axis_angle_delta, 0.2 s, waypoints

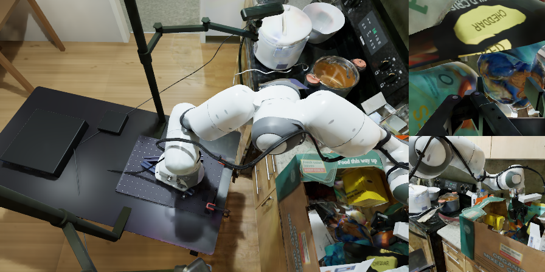R 713 -126 656, -4 -29 -96, -96 27 -5, 52. Camera 161 -354 1513, -12 47 -88, 97 24 0

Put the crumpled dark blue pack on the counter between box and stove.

position: 0.8 0.0 -0.4; rotation: -0.69 0.55 -0.48 1.0; gripper: 5.2
